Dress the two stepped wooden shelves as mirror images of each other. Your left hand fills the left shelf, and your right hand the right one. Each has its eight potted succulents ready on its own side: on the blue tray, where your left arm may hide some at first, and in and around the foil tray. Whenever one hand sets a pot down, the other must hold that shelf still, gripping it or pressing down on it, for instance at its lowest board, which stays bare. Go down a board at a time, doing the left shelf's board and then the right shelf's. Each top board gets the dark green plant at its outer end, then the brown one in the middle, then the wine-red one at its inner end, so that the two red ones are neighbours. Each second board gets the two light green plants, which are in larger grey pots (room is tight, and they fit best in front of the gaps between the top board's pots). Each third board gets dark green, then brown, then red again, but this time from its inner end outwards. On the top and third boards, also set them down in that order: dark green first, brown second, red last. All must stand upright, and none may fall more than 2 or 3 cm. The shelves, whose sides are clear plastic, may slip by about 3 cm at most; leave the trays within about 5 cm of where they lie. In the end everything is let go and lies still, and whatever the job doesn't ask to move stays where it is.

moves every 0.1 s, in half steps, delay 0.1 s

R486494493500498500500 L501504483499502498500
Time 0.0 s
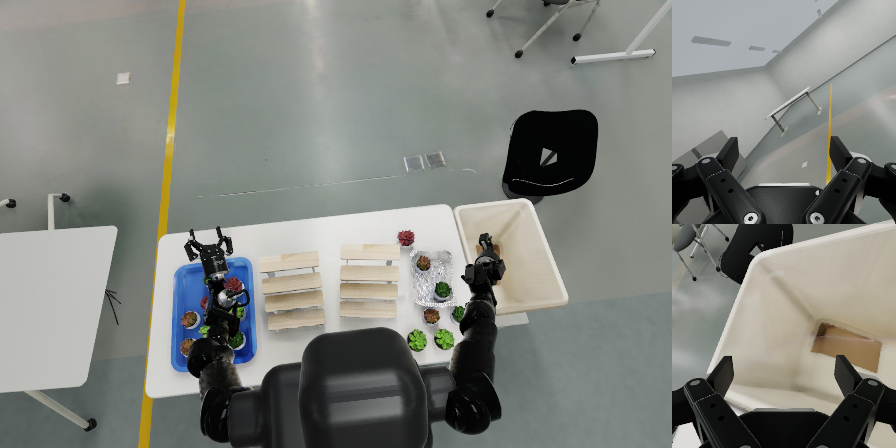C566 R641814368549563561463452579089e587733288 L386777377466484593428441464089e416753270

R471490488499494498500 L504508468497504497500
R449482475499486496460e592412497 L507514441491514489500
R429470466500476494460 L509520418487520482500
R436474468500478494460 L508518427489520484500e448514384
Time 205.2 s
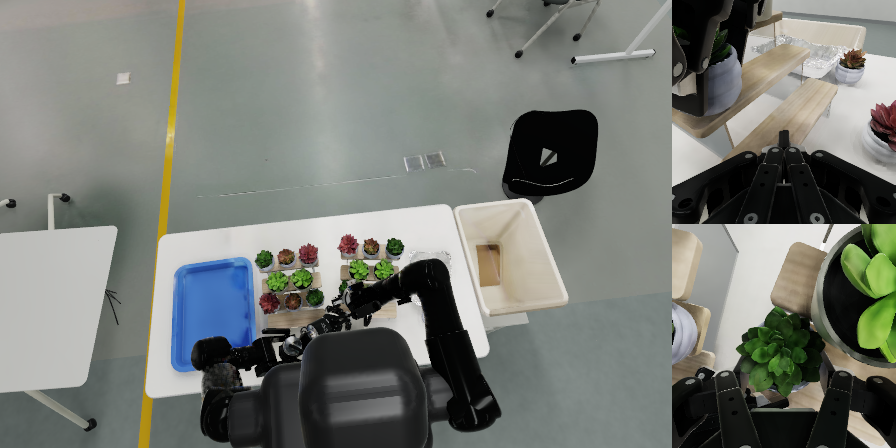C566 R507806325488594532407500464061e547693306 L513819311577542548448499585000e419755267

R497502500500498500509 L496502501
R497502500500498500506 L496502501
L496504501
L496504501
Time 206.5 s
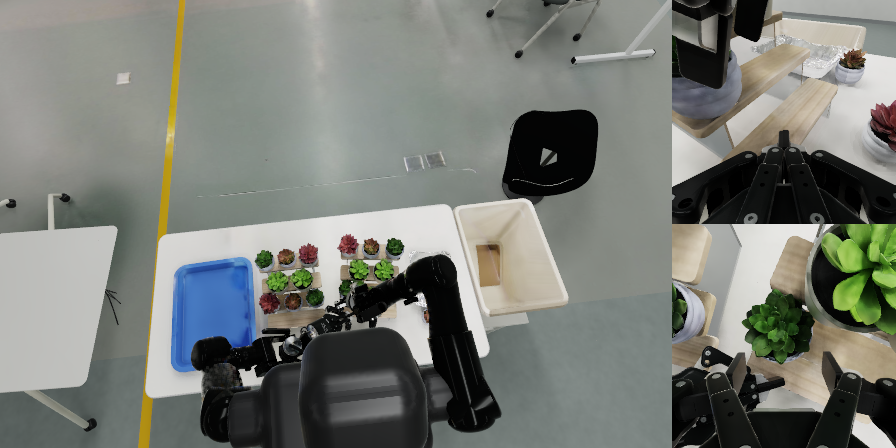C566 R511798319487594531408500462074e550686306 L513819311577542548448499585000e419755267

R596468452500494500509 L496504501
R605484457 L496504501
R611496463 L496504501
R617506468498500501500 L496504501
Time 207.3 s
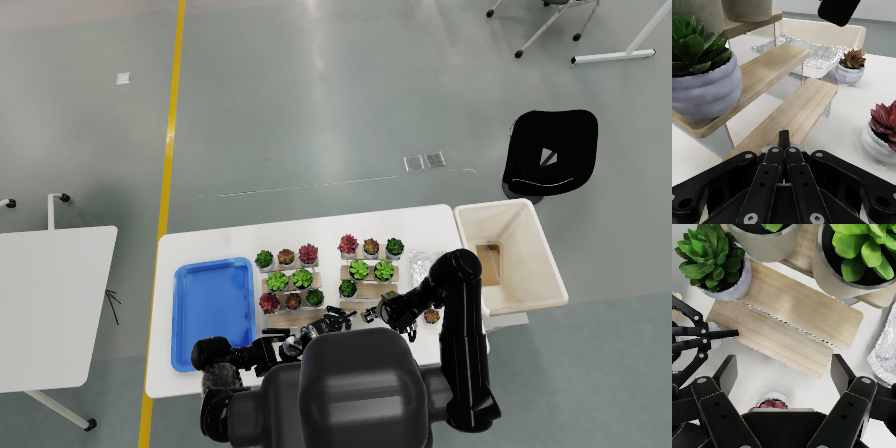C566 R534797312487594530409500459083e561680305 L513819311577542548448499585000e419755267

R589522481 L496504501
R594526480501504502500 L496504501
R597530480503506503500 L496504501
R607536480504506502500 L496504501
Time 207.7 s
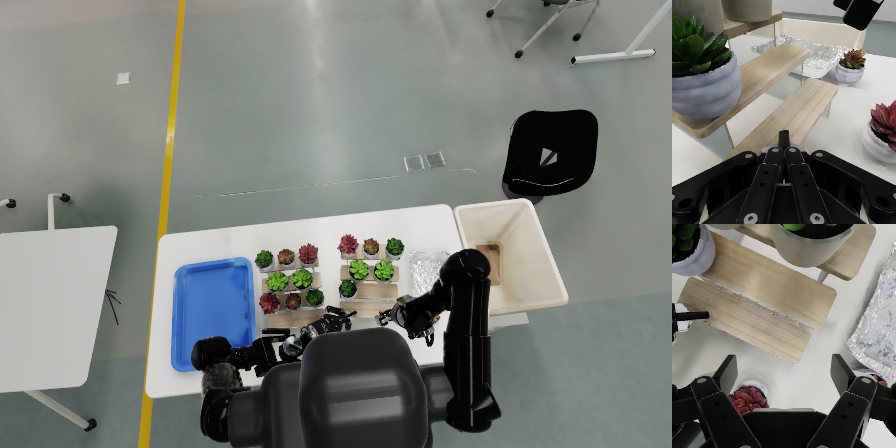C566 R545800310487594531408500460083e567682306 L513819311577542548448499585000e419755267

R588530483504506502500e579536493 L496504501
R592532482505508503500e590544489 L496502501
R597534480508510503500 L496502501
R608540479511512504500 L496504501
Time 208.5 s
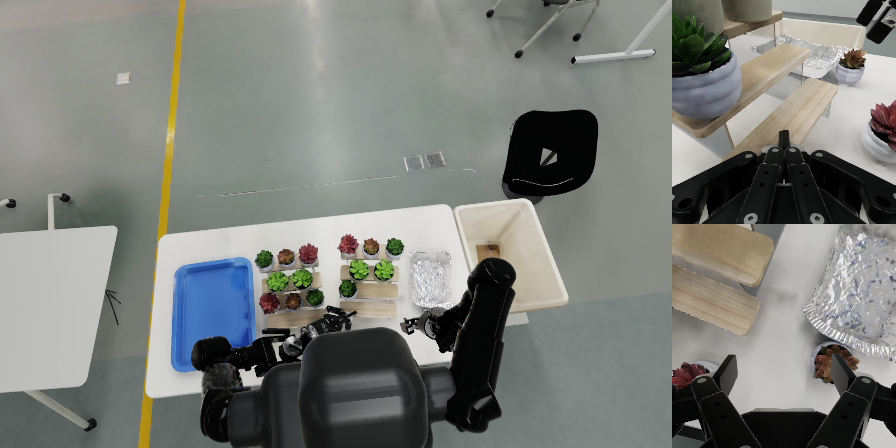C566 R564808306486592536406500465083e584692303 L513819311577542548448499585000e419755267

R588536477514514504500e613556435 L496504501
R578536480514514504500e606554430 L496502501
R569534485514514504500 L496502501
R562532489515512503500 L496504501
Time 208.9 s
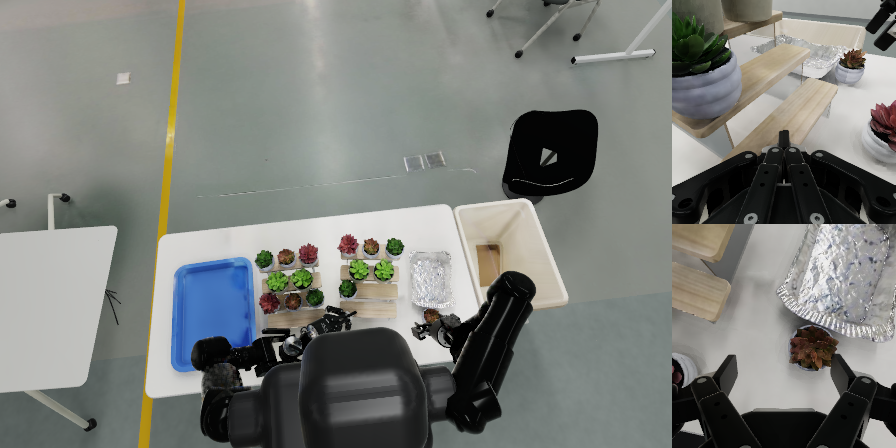C566 R573813303486590541405499469083e596699297 L513819311577542548448499585000e419755267

R553528491514512501500e567542437 L496504501
R544524493511510501500 L496504501
R534522500508508501500 L496504501
R525520502506506500500 L496504501
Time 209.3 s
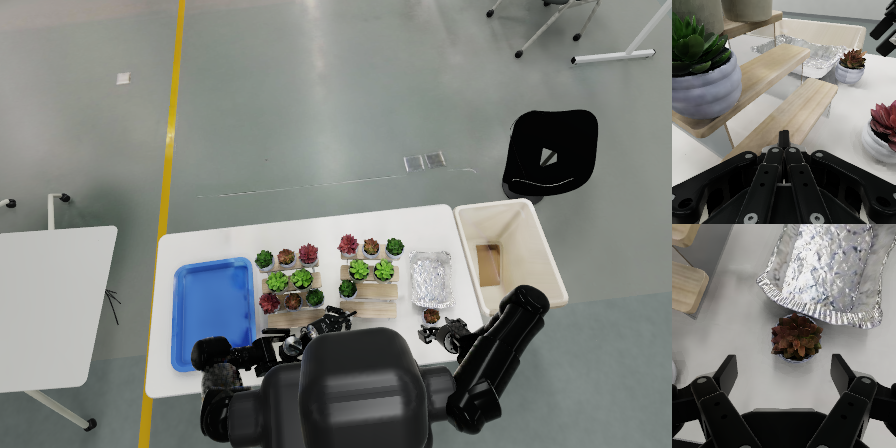C566 R579816302487588546404500473083e604704290 L513819311577542548448499585000e419755267

R518518506504504499500e534520460 L496504501
R514518507e534518460 L496504501
R509516508 L496502501
R511516509 L496502501
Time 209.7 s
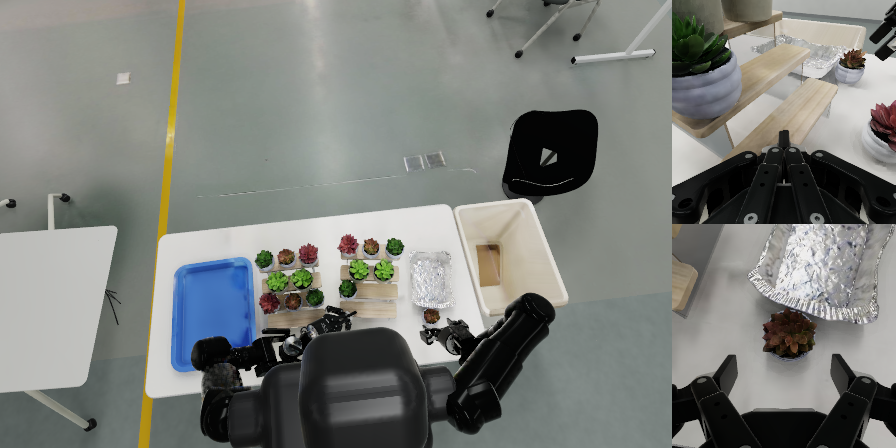C566 R580819302487587547403500474083e607706287 L513819311577542548448499585000e419755267

R509512511 L496504501
R507508508e521510472 L496504501
R505504506e519508473 L496504501
R504502505 L496504501
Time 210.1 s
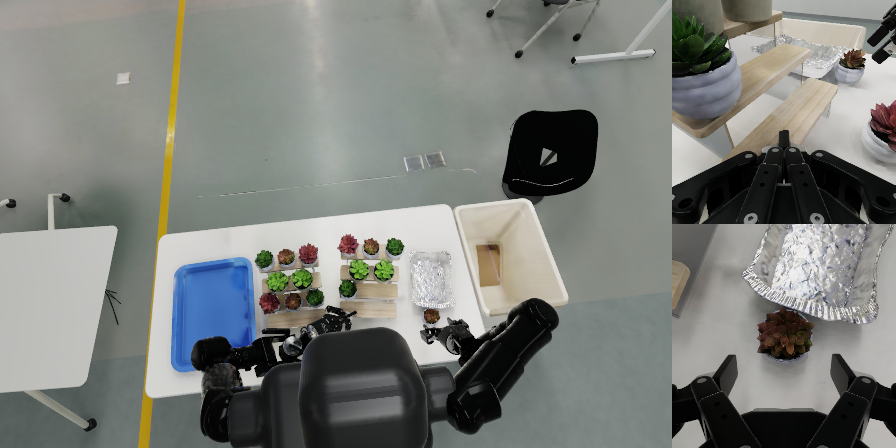C566 R581820303487587548403500474083e608708284 L513819311577542548448499585000e419755267

R504500505 L496504501
R505500506 L496502501
R504500505 L496502501
R503498503 L496504501
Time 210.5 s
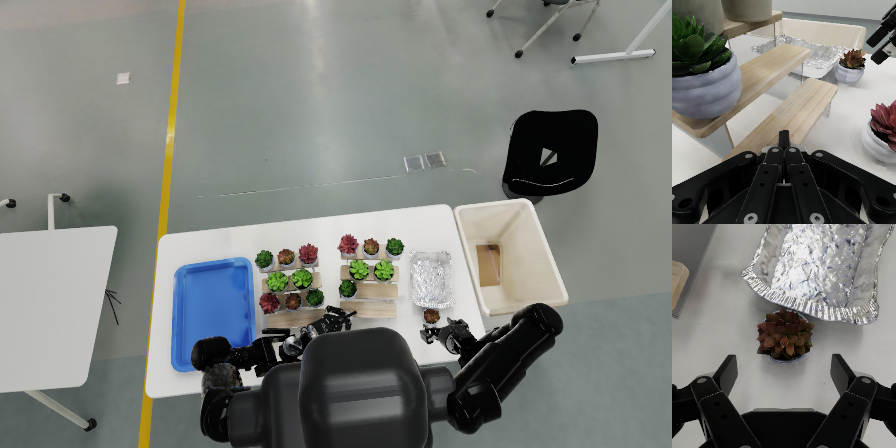C566 R581821303488587548403500474083e610708282 L513819311577542548448499585000e419755267

L496504501
L496504501
L496504501
L496504501
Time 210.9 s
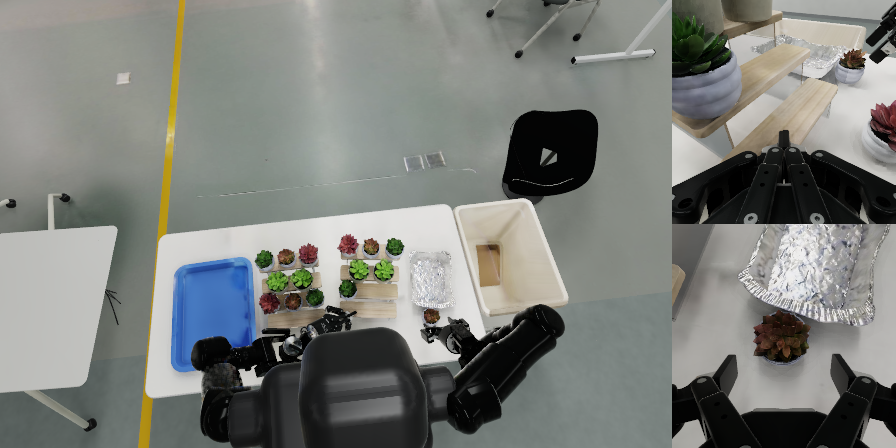C566 R581820304488587548403501475083e611708281 L513819311577542548448499585000e419755267

L496502501
L496504501
L496504501
L496504501
L496504501
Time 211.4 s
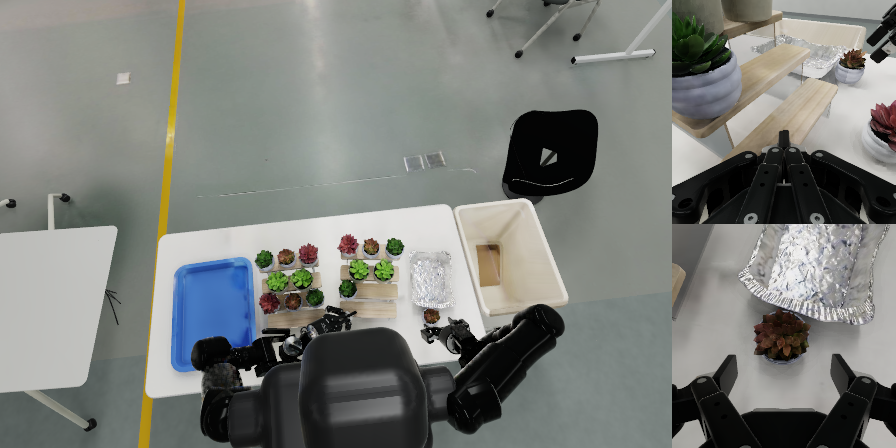C566 R581820303488587548403501475083e610708282 L513819311577542548448499585000e419755267

L496502501
L496502501
L496504501
R498516507501502502500 L496504501
R495530515 L496504501
R494546524 L496504501
R492554528e492548488 L496504501
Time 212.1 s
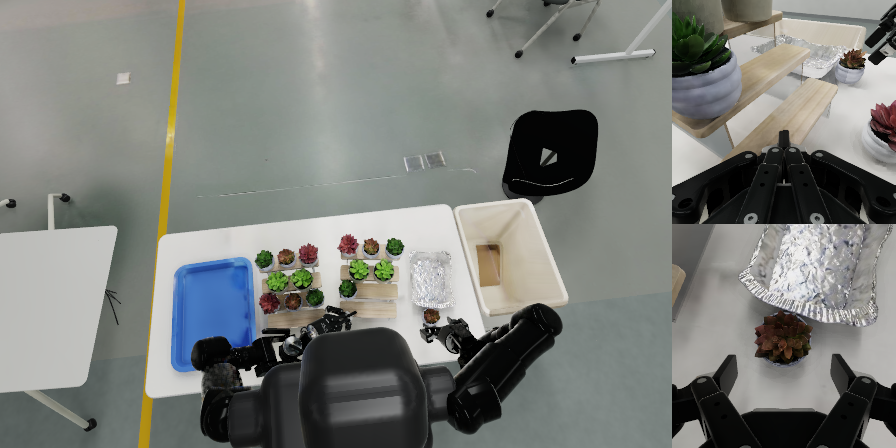C566 R581822304488587549403500475083e610710282 L513819311577542548448499585000e419755267

R492554528e495548485 L496502501
R492550525 L496502501
R496542520 L496504501
R497536515 L496504501
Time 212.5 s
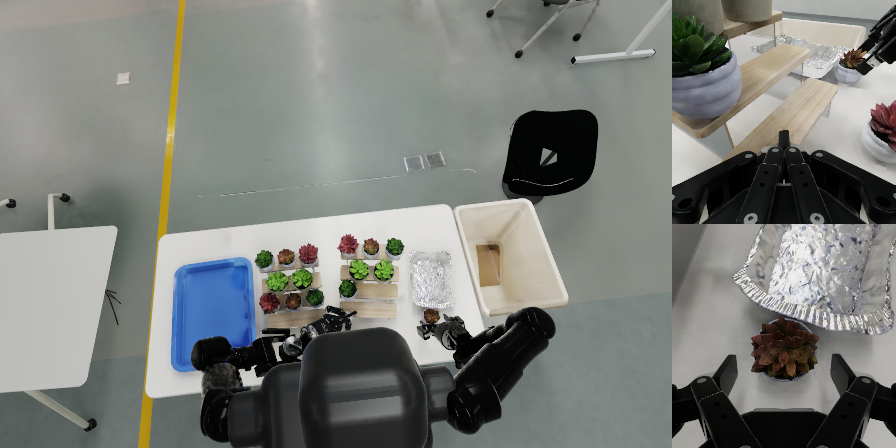C566 R580828308488586549403500475083e608715281 L513819311577542548448499585000e419755267

R498528513 L496504501
R498524510e503522482 L496504501
R500516506e506516482 L496504501
R501512504 L496504501
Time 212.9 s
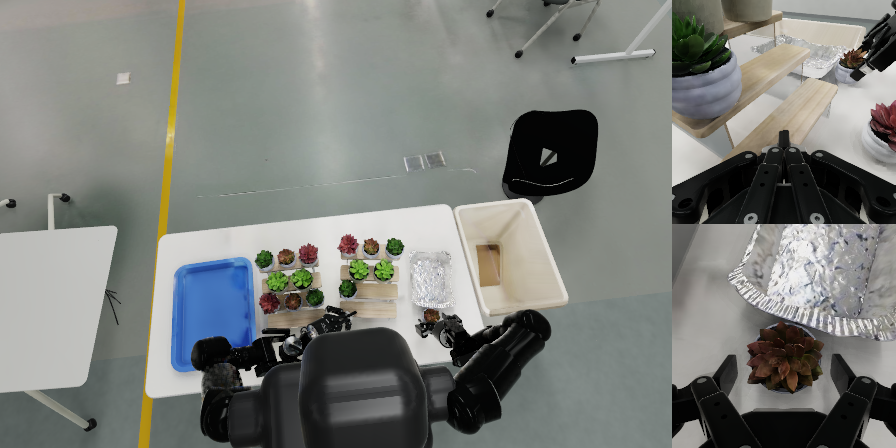C566 R579830309488586549403500476083e608717281 L513819311577542548448499585000e419755267

R501508502498500501472 L496502501
R504504502500500500472 L496502501
R506502500500500500482 L496504501
R506502500500500500495 L496504501
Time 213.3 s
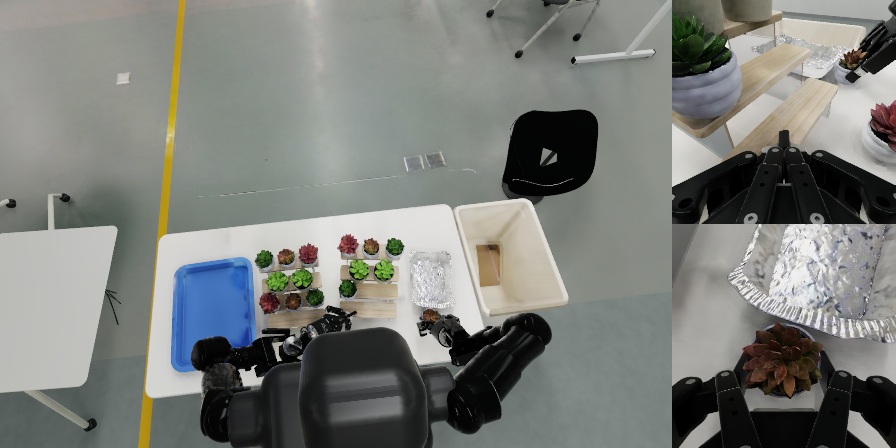C566 R579831310487586549403499475061e608718279 L513819311577542548448499585000e419755267

R504502499500500500495 L496504501
R506502498499500498495 L496504501
R505486493499500498489 L496504501
R504470489 L496502501
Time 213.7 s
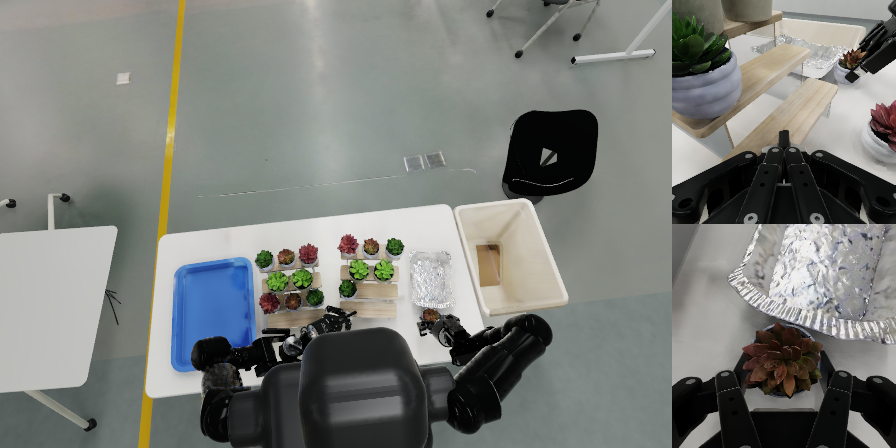C566 R579831310487586549403499475061e609718279 L513819311577542548448499585000e419755267

R490444485499494498490 L496502501
R473420487500486500490 L496504501
R441402490500472500490 L496504501
R415388493500462500490 L496504501
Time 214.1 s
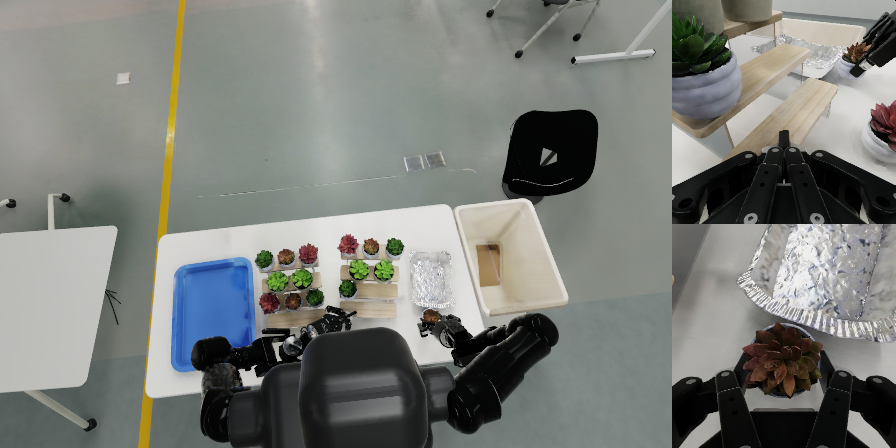C566 R578826308486587548404499473060e611714279 L513819311577542548448499585000e419755267

R388380501502452499490 L496504501
R366376507502446499490 L496504501
R392400506502456499490e499446514 L496504501
R394414512502462499490e493458519 L496502501
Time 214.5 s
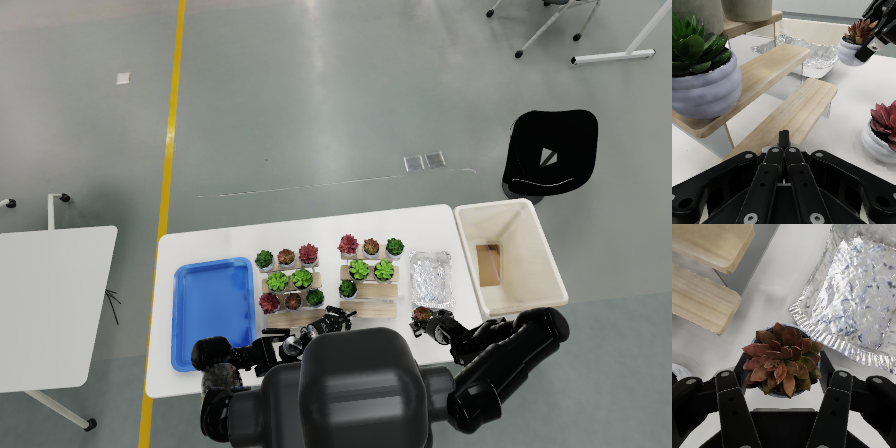C566 R564813309477587544411499455060e612706281 L513819311577542548448499585000e419755267

R399426518502468499490 L496502501
R393430526503470500490 L496502501
R412444523503476500490 L496504501
R406452525501484502490 L496504501
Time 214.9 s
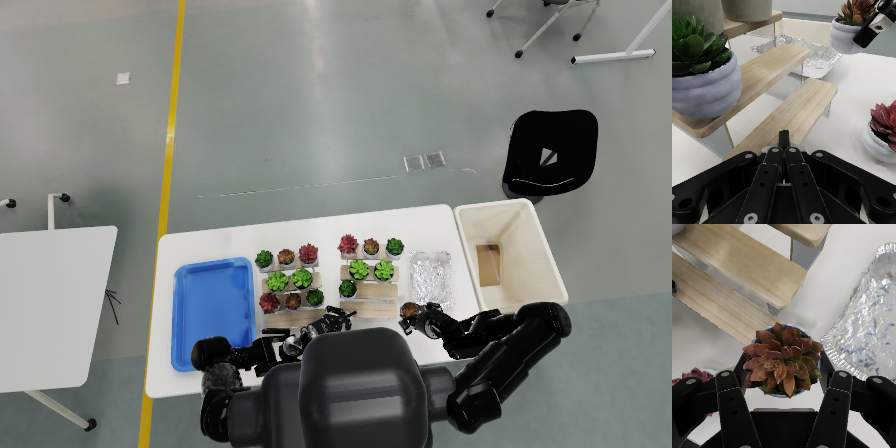C566 R555806310472587542416499446060e610702283 L513819311577542548448499585000e419755267

R403458531500490500490 L496504501
R393462539500496500490 L496504501
R410468533 L496504501
R408478531500512500490 L496504501
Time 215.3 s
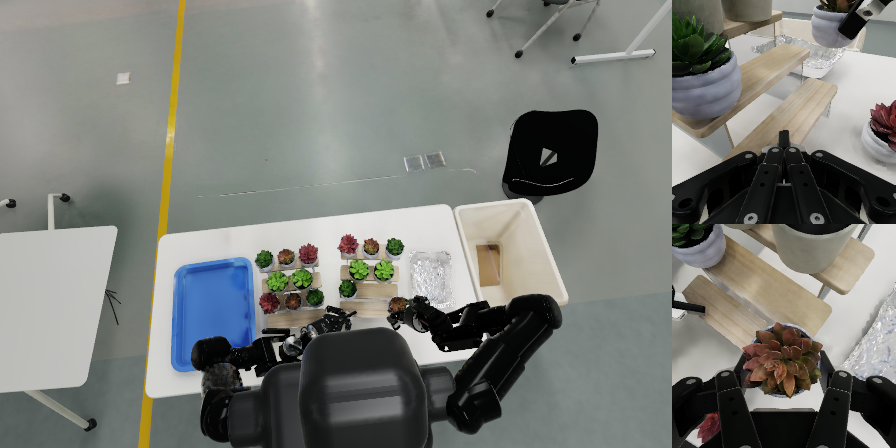C566 R545801314470587541418499442060e606702288 L513819311577542548448499585000e419755267

R411484529500522500490 L496502501
R416490528502528499490e294434619 L496502501
R443494525502526496490 L496504501
R462500530505528493490 L496504501
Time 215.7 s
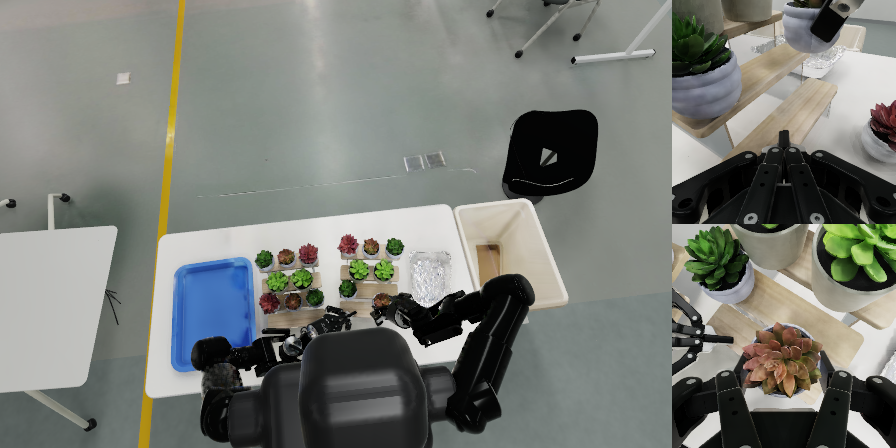C566 R532800316470586540415496447060e592700299 L513819311577542548448499585000e419755267

R475506532506528492490e363468543 L496504501
R478508530505528493490 L496504501
R479510528503526495490 L496504501
R485508523503520495490 L496502501
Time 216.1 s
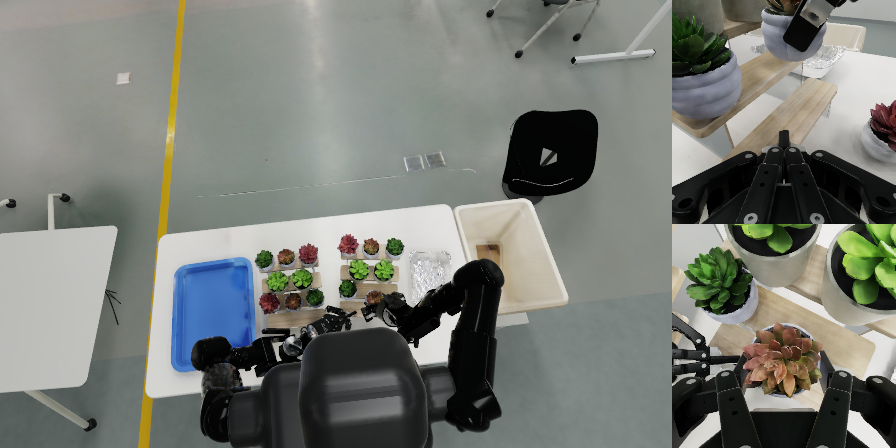C566 R527800318476587544410497456060e576696306 L513819311577542548448499585000e419755267

R491508521503514497490e430486510 L496502501
R496508520503510497490e438484508 L496504501
R498508520503506497490 L496504501
R501508520 L496504501
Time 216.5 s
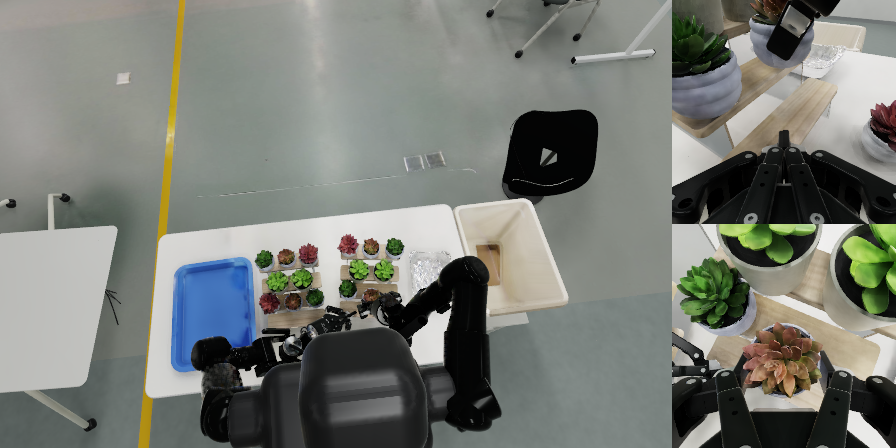C566 R525802320480587545408498462060e569696307 L513819311577542548448499585000e419755267

R501510520 L496504501
R503508519 L496504501
R503506516e474492501 L496502501
R503504513e477492501 L496502501
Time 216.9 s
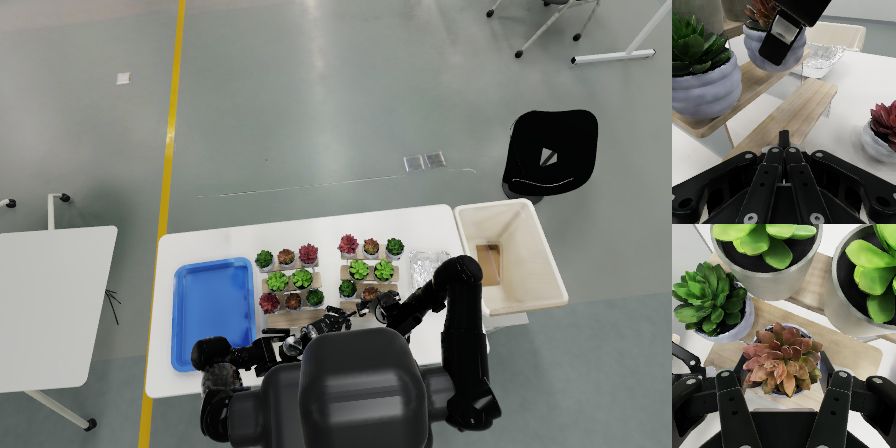C566 R525803322480587546407499463060e565695307 L513819311577542548448499585000e419755267

R505502509 L496502501
R505498509 L496504501
R504498507 L496504501
R505496506 L496504501
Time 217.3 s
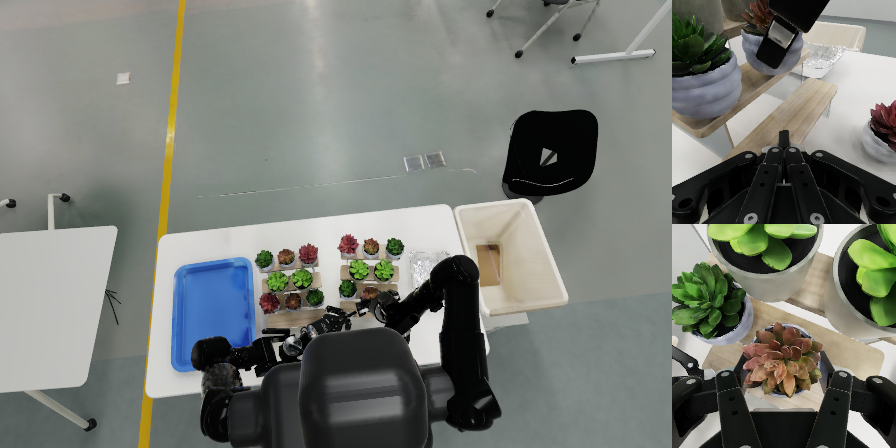C566 R525804322480587546407499463060e564695307 L513819311577542548448499585000e419755267

R505498506 L496504501
R504498505 L496504501
R503498503 L496504501
L496502501
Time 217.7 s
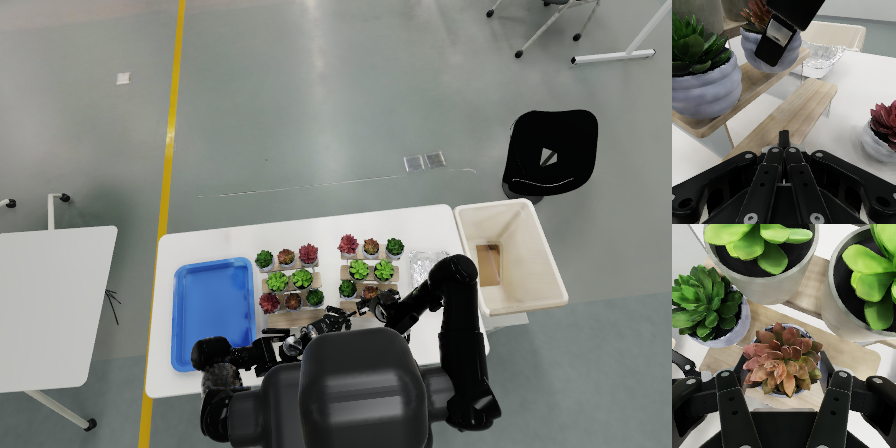C566 R525804323481586547407500463060e563694307 L513819311577542548448499585000e419755267

L496502501
L496504501
L496504501
L496504501
R500506506 L496504501
R498512513 L496504501
R496514517 L496504501
R496518517 L496502501
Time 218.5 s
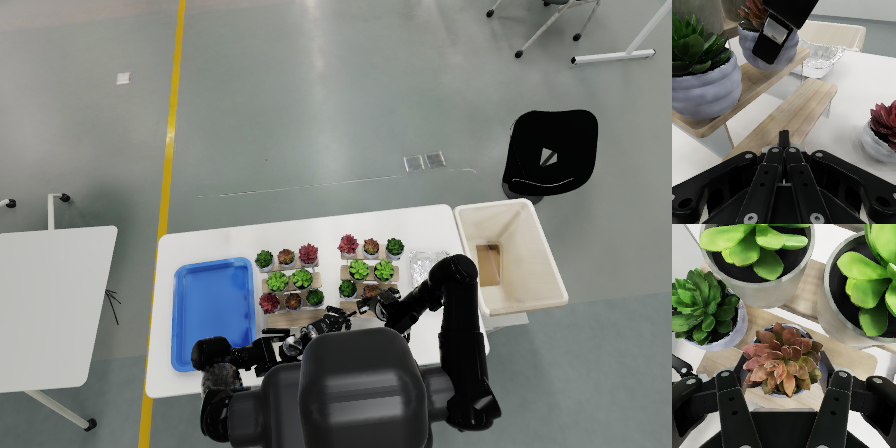C566 R526804324481586547407500463060e563694307 L513819311577542548448499585000e419755267

R496516511 L496502501
R497514505 L496504501
R497512503e489504499 L496504501
R497508500e487502500 L496504501
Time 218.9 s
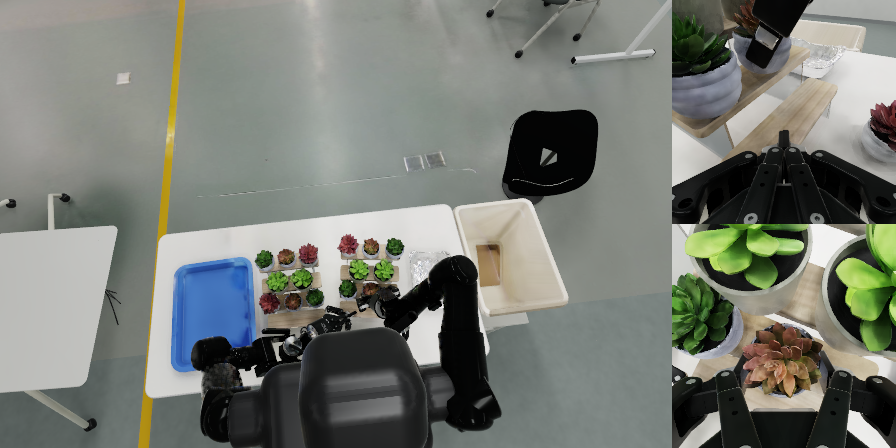C566 R526805326481586547407500463060e563695307 L513819311577542548448499585000e419755267

R496508498497502500514 L496504501
R500504500497502500509 L496504501
R498502501500502500505 L496502501
L496502501
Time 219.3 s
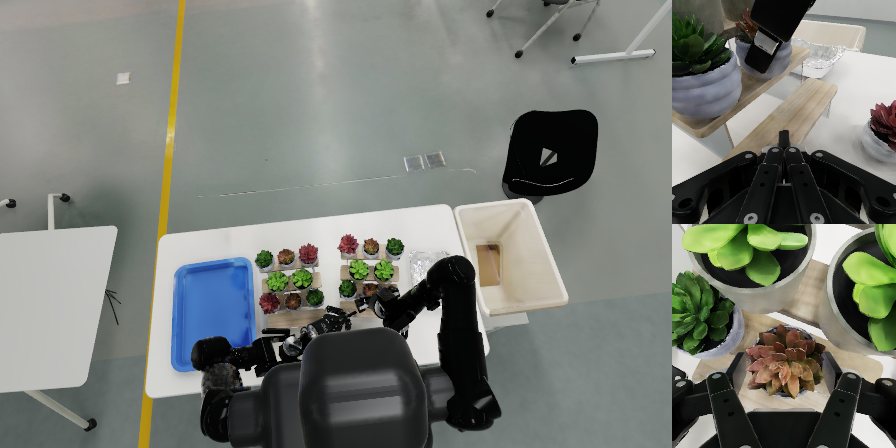C566 R525806326481587546407500464069e562696308 L513819311577542548448499585000e419755267

L496504501
L496504501
R502486493 L496504501
R505474485 L496504501
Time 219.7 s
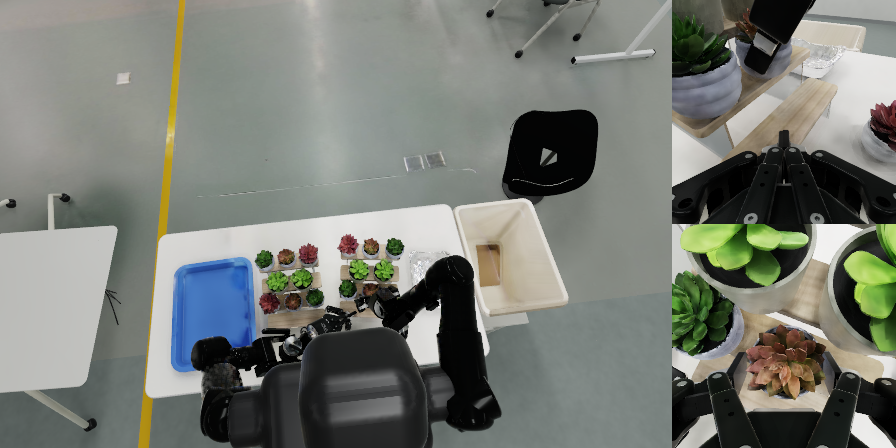C566 R525806326482587547407500464069e562695308 L513819311577542548448499585000e419755267

R511458472496496498500 L496502501
R520446465493494498500 L496502501
R526448454486482493500 L496504501
R533456443477472488500e518416487 L496504501
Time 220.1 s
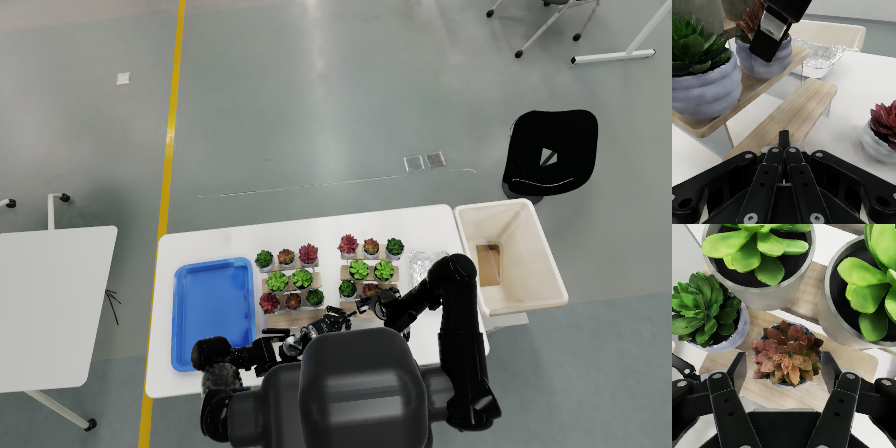C566 R526802324481587545407499463069e562692307 L513819311577542548448499585000e419755267

R538472433473462487520e511422488 L496504501
R543488424471454485520 L496504501
R548506411474448485513 L496504501
R553520402478444487500 L496504501
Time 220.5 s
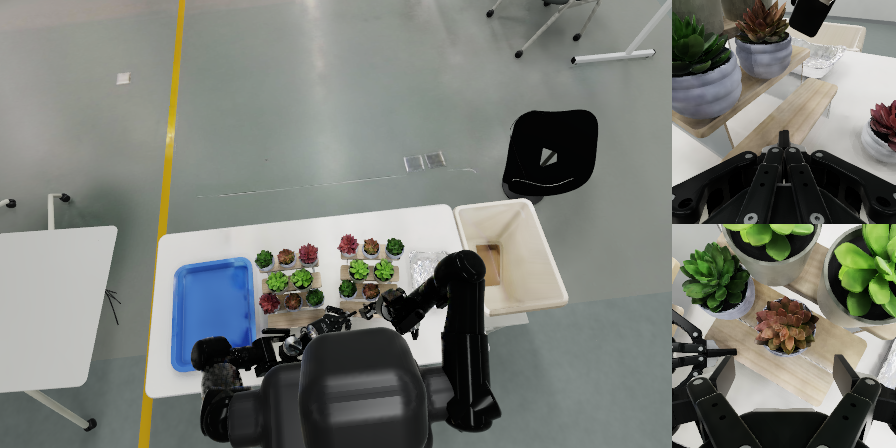C566 R529799317480592535413500450087e563684306 L513819311577542548448499585000e419755267

R545520417484454490500 L496502501
R545530411489454493500 L496502501
R543538405493454495500 L496502501
R541542404496456498500 L496504501
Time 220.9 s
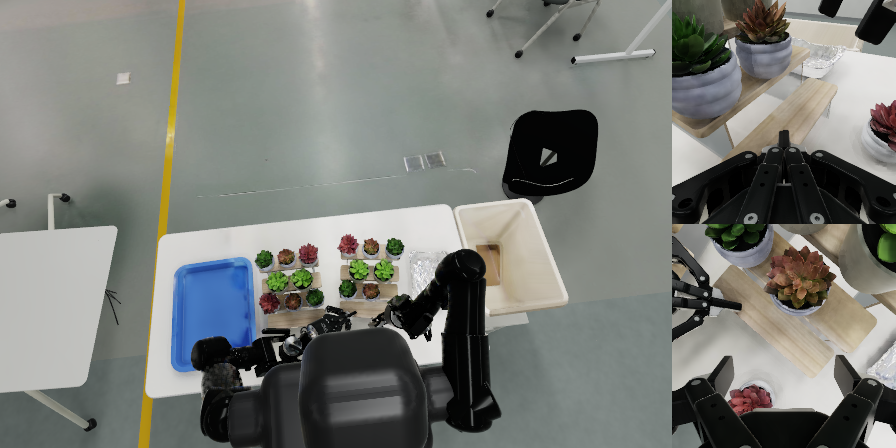C566 R535801308478594526424500435088e563683306 L513819311577542548448499585000e419755267

R539548392497456500500e509570511 L496504501
R535550391498460501500e518584508 L496504501
R531548392500464503500 L496504501
R524540408500470503500 L496504501
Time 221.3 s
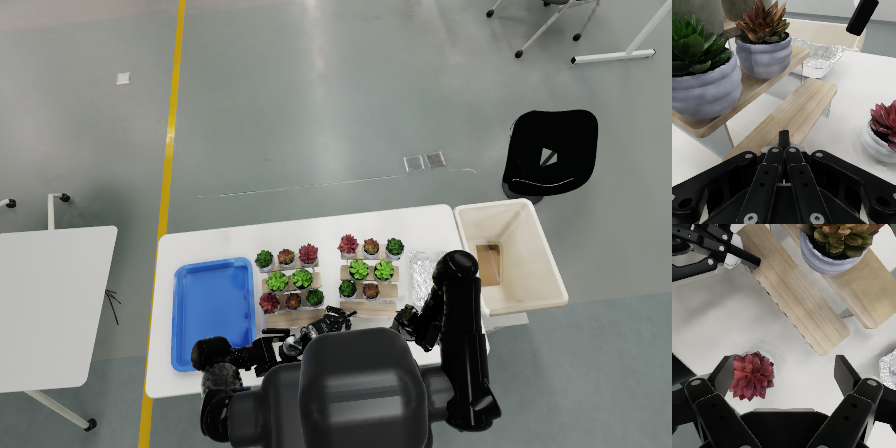C566 R540807297475595521438501422088e563690307 L513819311577542548448499585000e419755267

R516538418498476504500e536578498 L496502501
R510536428498482504500e543572495 L496502501
R506534437498486504500 L496504501
R505530448500488503500 L496504501
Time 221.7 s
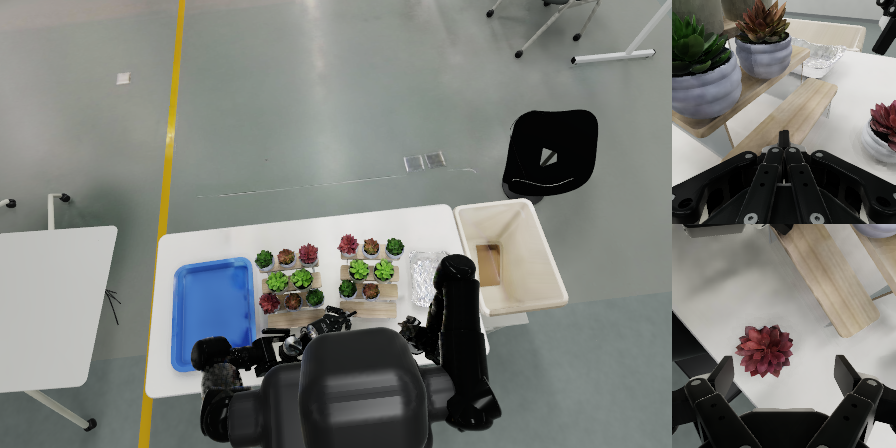C566 R542811288472594518445500416088e566698307 L513819311577542548448499585000e419755267

R502522462501492504500e545550491 L496504501
R499522472501494502500e543542489 L496504501
R497520481 L496504501
R495520488 L496502501
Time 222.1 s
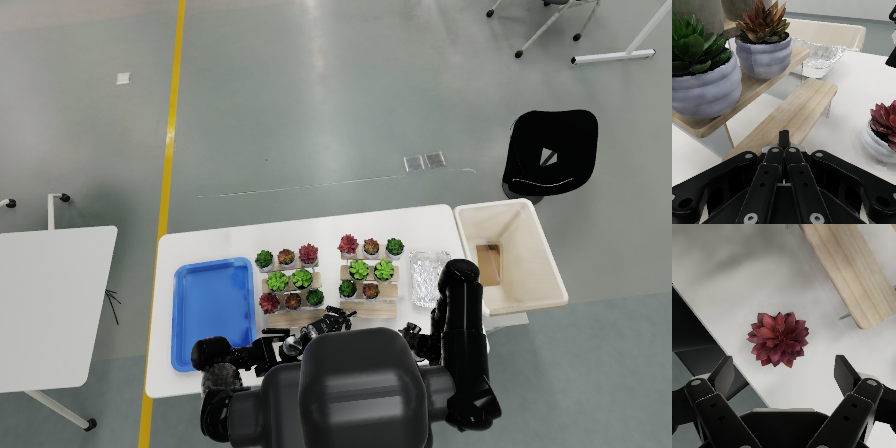C566 R542814284471594517448500415088e569703307 L513819311577542548448499585000e419755267

R495520494 L496502501
R495520497 L496504501
R495520497e525524492 L496504501
R495516497e525520492 L496504501
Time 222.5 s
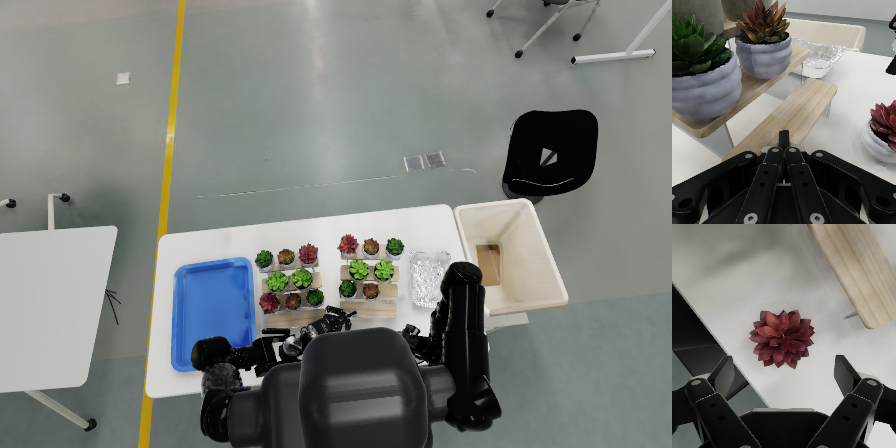C566 R542816284471594517448500414088e571706306 L513819311577542548448499585000e419755267

R496512495 L496504501
R497508497 L496504501
R499504498 L496502501
L496502501
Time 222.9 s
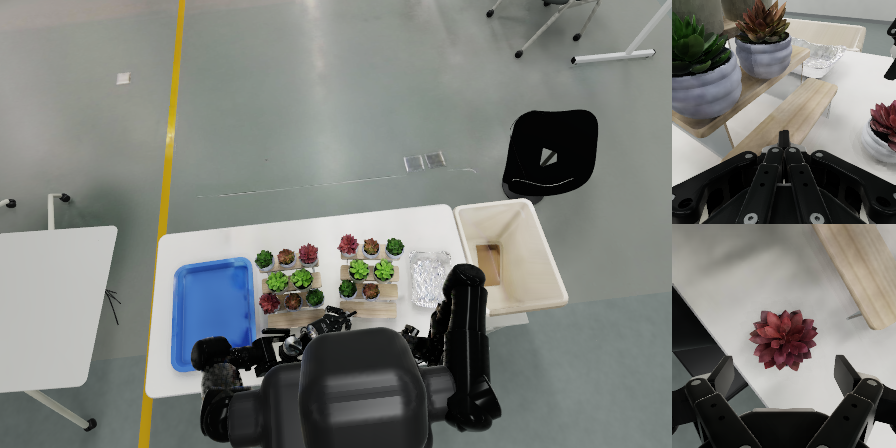C566 R541817283471594517448500414088e573707305 L513819311577542548448499585000e419755267

L496504501
L496504501
L496504501
L496504501
